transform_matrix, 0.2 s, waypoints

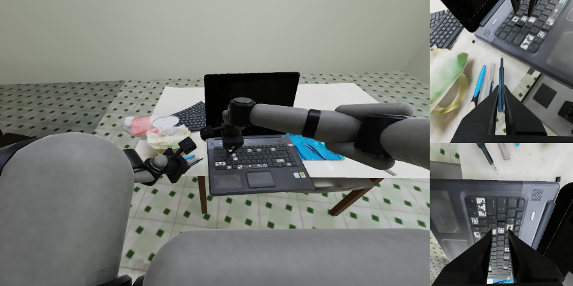R 509 0 58, 0 3 -100, 100 7 0, 28. L 448 157 38, 50 -46 -73, -79 -59 -17, 9. Base. Camera 64 59 551, 70 0 -72, 0 -100 0
right matrix: -0.073 0.997 -0.004 0.509 0.997 0.073 0.032 0.000 0.032 -0.001 -0.999 0.058; gripper: 0.028
left matrix: 0.356 -0.789 0.501 0.448 -0.661 -0.591 -0.462 0.157 0.661 -0.167 -0.732 0.038; gripper: 0.009
base: 0.000 0.000 0.000

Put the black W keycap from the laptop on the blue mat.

right matrix: -0.073 0.997 0.000 0.510 0.997 0.073 0.031 -0.001 0.031 0.002 -1.000 0.057
left matrix: 0.352 -0.788 0.505 0.449 -0.661 -0.591 -0.462 0.157 0.662 -0.171 -0.729 0.038; gripper: 0.001
